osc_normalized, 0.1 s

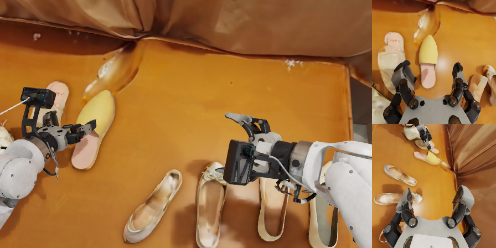R 449 46 287, -8 89 -45, 85 30 44, 107. L 359 400 134, 76 14 -63, 34 -92 21, 95. Camera 225 -7 911, 32 20 -92, 52 -85 0

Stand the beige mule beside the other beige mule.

done
